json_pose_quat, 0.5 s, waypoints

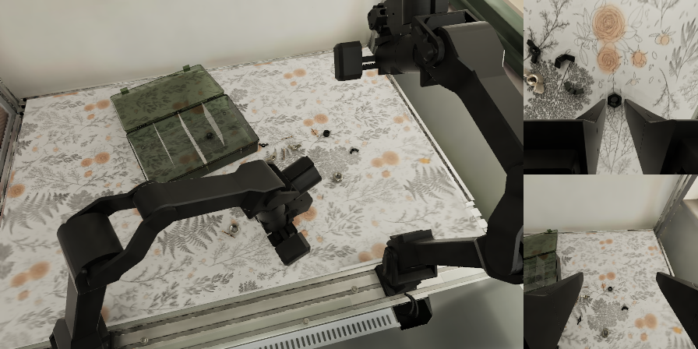R 353 -315 294, 76 -2 -65, -3 -100 -1, 86. L 156 -89 26, 6 -16 -99, -96 -29 -1, 22. Camera -119 7 716, 52 -12 -84, -23 -97 0
{"right": {"position": [0.353, -0.315, 0.294], "rotation": [0.001, 0.908, -0.018, 0.418], "gripper": 0.086}, "left": {"position": [0.156, -0.089, 0.026], "rotation": [0.047, 0.801, -0.593, 0.071], "gripper": 0.022}}

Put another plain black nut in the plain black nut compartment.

{"right": {"rotation": [0.001, 0.908, -0.019, 0.419]}, "left": {"position": [0.157, -0.089, 0.015], "rotation": [0.046, 0.801, -0.592, 0.070], "gripper": 0.023}}
